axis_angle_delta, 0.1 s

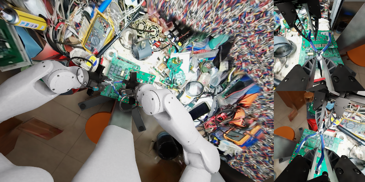R 241 79 148, -19 49 -85, 93 37 0, 14. L 221 144 138, -3 -59 -81, -100 3 1, 14. Camera 414 100 770, -27 -15 -95, 42 -91 2

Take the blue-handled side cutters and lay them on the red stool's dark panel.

right gripper: 0.0
left position: 0.0 0.0 0.0; rotation: 0.16 0.85 0.51 0.2; gripper: 0.0
